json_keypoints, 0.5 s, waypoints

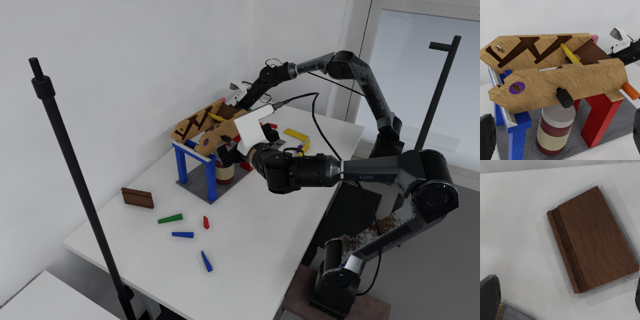R 558 -174 75, 54 39 -75, 17 -92 -36, 88. L 309 201 294, 75 -59 -29, -55 -81 21, 88. Camera -27 787 775, 38 -68 -63, -87 -49 0
{"right": {"points": [493.0, -220.1, 164.4, 549.1, -124.2, 94.1, 567.1, -223.3, 55.8]}, "left": {"points": [219.3, 271.6, 329.1, 279.6, 157.1, 305.6, 339.2, 244.1, 282.7]}}

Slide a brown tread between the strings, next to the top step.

{"right": {"points": [505.4, -218.7, 160.1, 547.0, -132.0, 70.3, 593.5, -229.2, 63.0]}, "left": {"points": [219.1, 271.5, 329.2, 279.6, 157.2, 305.6, 339.1, 243.9, 282.9]}}
